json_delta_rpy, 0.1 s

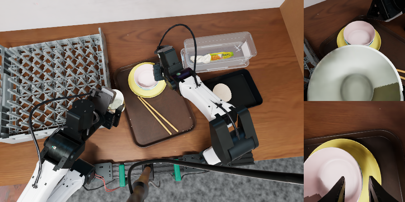R 406 -90 125, 58 24 -78, 17 -97 -17, 25. L 235 97 236, 66 -44 -61, -55 -84 0, 74. Camera 20 -27 906, 29 -2 -96, -10 -100 -1

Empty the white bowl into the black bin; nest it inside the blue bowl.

{"right": {"position": {"x": -6.9, "y": -14.0, "z": 2.0}, "rotation": {"roll": -0.7, "pitch": -0.2, "yaw": -0.9}}, "left": {"position": {"x": 8.1, "y": -6.3, "z": -3.0}, "rotation": {"roll": 0.1, "pitch": -0.2, "yaw": -0.2}, "grip": 0.37}}
